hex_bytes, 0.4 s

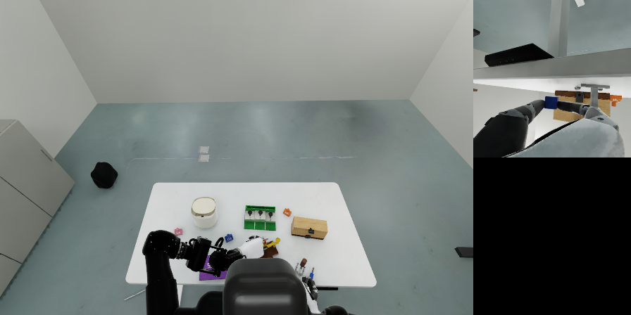R 301 1135 292, 50 50 71, -84 8 54, 13, tips -25 138 199, -32 170 213, -39 127 163, -60 130 156, -81 134 150. L 37 1055 400, -10 95 31, 99 6 15, 32, tips 28 113 189, 30 180 200, 37 127 148, 58 132 141, 79 136 135. Camera 1126, -2 73 68, 100 3 0

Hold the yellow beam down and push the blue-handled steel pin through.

7A07F77D37FE7FD7F9FFF800800800800800800800800800800800800800800800800800800800800800991800800800800800800800800800800800800800800800
